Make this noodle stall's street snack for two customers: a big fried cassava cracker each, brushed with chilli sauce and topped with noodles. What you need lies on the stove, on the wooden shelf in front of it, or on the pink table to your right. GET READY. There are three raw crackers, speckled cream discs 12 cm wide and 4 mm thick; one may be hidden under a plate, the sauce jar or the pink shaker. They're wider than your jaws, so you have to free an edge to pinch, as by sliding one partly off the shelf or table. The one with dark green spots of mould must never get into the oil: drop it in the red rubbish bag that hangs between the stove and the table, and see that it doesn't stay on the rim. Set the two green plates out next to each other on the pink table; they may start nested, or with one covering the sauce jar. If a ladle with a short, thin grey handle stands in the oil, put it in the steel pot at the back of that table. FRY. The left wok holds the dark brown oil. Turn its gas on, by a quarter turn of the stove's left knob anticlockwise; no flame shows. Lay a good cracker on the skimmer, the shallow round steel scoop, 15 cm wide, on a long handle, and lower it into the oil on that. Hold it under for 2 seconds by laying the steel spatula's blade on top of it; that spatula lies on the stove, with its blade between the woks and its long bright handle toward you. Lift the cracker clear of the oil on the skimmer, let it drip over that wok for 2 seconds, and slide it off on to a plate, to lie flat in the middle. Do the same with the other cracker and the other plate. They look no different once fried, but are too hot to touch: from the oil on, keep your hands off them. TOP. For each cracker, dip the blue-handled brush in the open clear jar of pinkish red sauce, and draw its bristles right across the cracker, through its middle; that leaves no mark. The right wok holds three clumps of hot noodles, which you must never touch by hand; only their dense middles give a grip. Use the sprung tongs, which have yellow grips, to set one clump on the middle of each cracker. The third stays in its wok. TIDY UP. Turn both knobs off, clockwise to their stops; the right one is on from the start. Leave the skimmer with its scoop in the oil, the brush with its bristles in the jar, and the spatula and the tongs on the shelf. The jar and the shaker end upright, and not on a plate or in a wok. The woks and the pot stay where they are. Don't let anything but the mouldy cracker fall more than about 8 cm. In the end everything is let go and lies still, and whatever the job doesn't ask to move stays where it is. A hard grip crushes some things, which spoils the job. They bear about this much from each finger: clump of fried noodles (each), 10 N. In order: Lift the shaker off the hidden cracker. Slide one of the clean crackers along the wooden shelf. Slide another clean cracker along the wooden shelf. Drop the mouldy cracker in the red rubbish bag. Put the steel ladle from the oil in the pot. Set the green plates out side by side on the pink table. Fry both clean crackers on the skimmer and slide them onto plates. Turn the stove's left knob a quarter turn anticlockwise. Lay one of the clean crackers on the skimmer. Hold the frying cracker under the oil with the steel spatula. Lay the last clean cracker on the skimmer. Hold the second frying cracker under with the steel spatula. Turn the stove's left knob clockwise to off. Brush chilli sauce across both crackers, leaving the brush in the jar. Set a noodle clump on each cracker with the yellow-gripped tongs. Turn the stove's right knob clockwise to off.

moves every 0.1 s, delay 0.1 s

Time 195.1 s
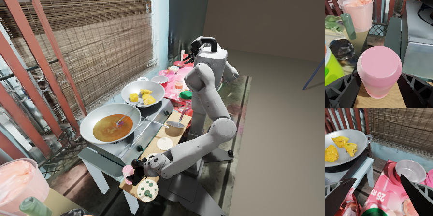C539 R548634588419559504504499600082e640638531 L453699352426564519524500597053e570626366

hold
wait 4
L499506500
L499512500
L500515501
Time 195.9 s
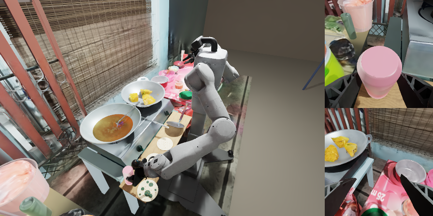C539 R548634588419559504504499600082e640638531 L453701351426564519525500597053e570627367

L500512501
L500511500
L499511499
L499509499
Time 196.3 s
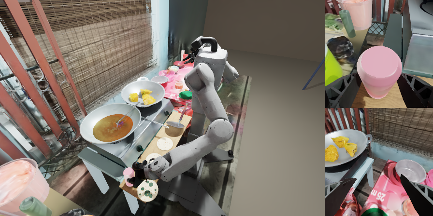C539 R548634588419559504504499600082e640638531 L454706352426564519525500597053e568629367

L499506500
L500503500500499500526
L500502500500499500526
L500501500500500500518
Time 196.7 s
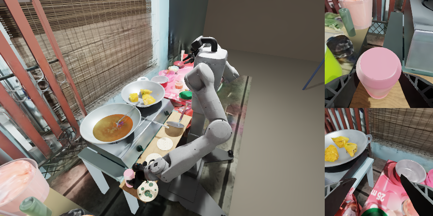C539 R548634588419559504504499600082e640638531 L453708351425564518524500597068e567630368

hold
hold
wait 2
L505496498
L509492497
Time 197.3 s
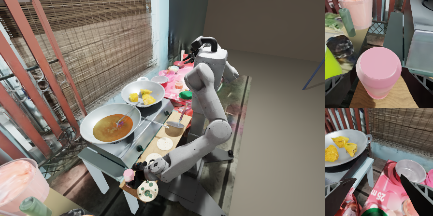C539 R548634588419559504504499600082e640638531 L453708352425564519524500597078e567630368

L511489497
L509491498
L509491498
L510490497
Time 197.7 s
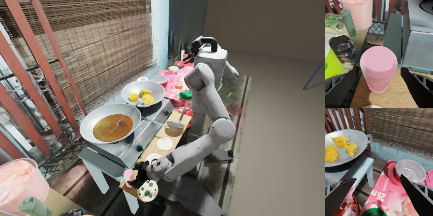C539 R548634588419559504504499600082e640638531 L457705351426564519524500597078e571627367

L511489497
L509491497
L505495498
L502498499
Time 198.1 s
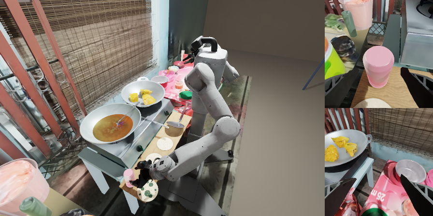C539 R548634588419559504504499600082e640638531 L460701350426564518524500597078e575625368

hold
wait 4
L510503509500502498500e508501505
L534507528498506495500e527503516
L552508538496508492500e542503527
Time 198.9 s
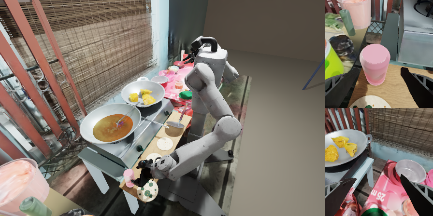C539 R548634588419559504504499600082e640638531 L464702353428566520527501596078e577625369

L545505529497506494500e536501525
L520500512499502498500e517500512
L505499502
hold
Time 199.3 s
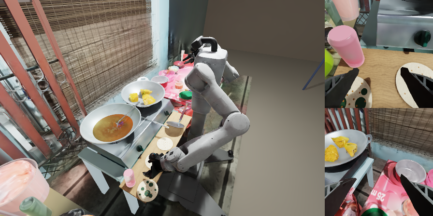C539 R548634588419559504504499600082e640638531 L477704362434571523534501594078e588626376

hold
hold
L501501508497506497500e496496494
L505503529492520489500e487485481
L515505549486535481500e475474467
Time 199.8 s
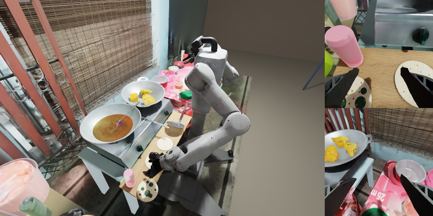C539 R548634588419559504504499600082e640638531 L478704365439575525540503591078e586624374

L527506552482542477500e466467463
L534507541483538478500e465468468
L526504525488525485500e474478479
L512502510495511494500e488490491
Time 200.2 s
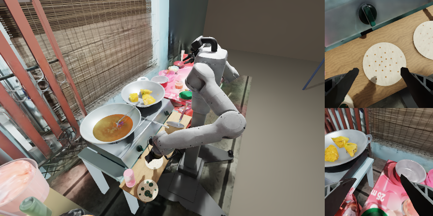C539 R548634588419559504504499600082e640638531 L488706382478594527580501560078e576614362

L503501502499503499500
hold
hold
hold
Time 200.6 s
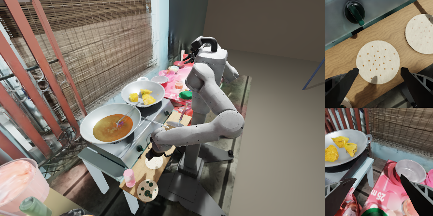C539 R548634588419559504504499600082e640638531 L490706384483595526583500555078e573612361

L498504504500500500490
L495507509500500500490
L492508511500500500494
L491507511
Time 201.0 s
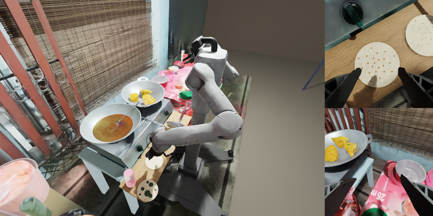C539 R548634588419559504504499600082e640638531 L489708386483595526583500555069e572613360

L491507511
L492506510
L493506510500500500486
L492507510500500500486
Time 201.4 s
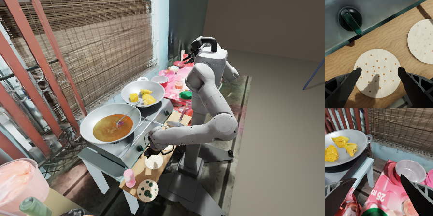C539 R548634588419559504504499600082e640638531 L486711390483595526583500555066e568616360

L492507511500500500492
L491507511
L491507511
L491507511
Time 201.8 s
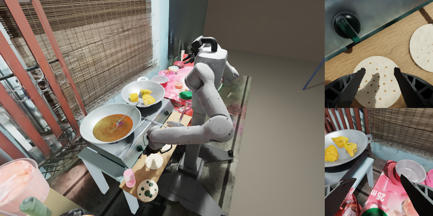C539 R548634588419559504504499600082e640638531 L484714394484595526583499555055e565619361

L492507511
L492506509
L493509507500500501495
L494512506499500501495
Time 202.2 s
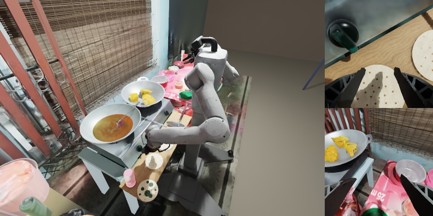C539 R548634588419559504504499600082e640638531 L481717398483595526583500555054e561622361

L496513507
L495512507
L496507504
L497506501
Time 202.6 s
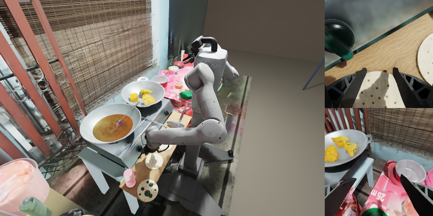C539 R548634588419559504504499600082e640638531 L480722401483595526584500555051e559625362

L498509499
L499509500
L499507501
L502503496
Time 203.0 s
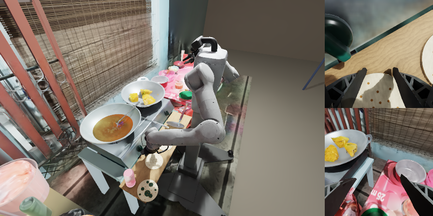C539 R548634588419559504504499600082e640638531 L479725401483595525584500555051e558626363

L505501491
L507501487
L508501487
L508501487
